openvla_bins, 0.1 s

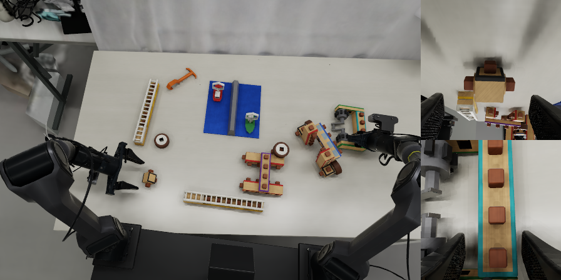R 528 -6 1015, -4 -13 99, 99 14 6, 51. L -234 110 919, 69 36 62, 12 -91 39, 78. Camera 950, 2 -39 -92

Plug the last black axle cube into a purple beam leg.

128 128 128 128 128 128 131 132 130 132 128 128 128 200
